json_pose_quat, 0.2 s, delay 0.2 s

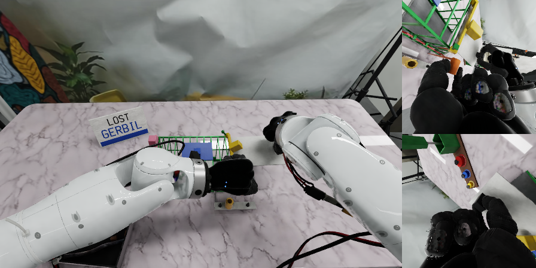R 550 -228 163, 7 -9 -99, -100 4 -7, 16, tips 3 -134 194, -3 -167 192, 4 -124 128, 12 -119 122, 28 -129 114. L 450 -108 148, 51 -23 -83, 4 -96 29, 18, tips -22 142 183, -25 169 182, -11 135 117, 3 131 110, 8 131 91. Camera 160 -9 615, 69 1 -73, 2 -100 1
{"right": {"position": [0.550, -0.228, 0.163], "rotation": [0.005, 0.689, -0.722, 0.055], "gripper": 0.016, "thumb": [0.003, -0.134, 0.194], "index": [-0.003, -0.167, 0.192], "middle": [0.004, -0.124, 0.128], "ring": [0.012, -0.119, 0.122], "little": [0.028, -0.129, 0.114]}, "left": {"position": [0.450, -0.108, 0.148], "rotation": [0.135, 0.955, 0.056, 0.257], "gripper": 0.018, "thumb": [-0.022, 0.142, 0.183], "index": [-0.025, 0.169, 0.182], "middle": [-0.011, 0.135, 0.117], "ring": [0.003, 0.131, 0.110], "little": [0.008, 0.131, 0.091]}}

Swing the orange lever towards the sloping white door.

{"right": {"position": [0.549, -0.228, 0.163], "rotation": [0.005, 0.690, -0.722, 0.055], "gripper": 0.000}, "left": {"position": [0.453, -0.146, 0.152], "rotation": [0.003, 0.965, 0.020, 0.261], "gripper": 0.015}}
